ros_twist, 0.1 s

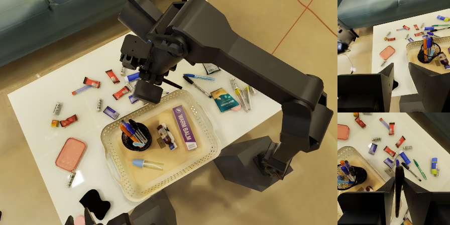R 404 -9 206, 33 24 -91, 71 -71 7, 11. L 170 261 267, 71 5 -70, -8 -99 -14, 26. Camera 178 60 651, 22 -13 -97, -50 -86 0

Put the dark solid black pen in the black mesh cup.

right_twist: {linear: {x: -0.151, y: 0.170, z: 0.172}, angular: {x: 1.00, y: -0.66, z: -0.15}}
right_gripper: {position: 0.000}
left_twist: {linear: {x: 0.000, y: 0.000, z: 0.000}, angular: {x: 0.00, y: 0.00, z: 0.00}}
left_gripper: {position: 0.026}
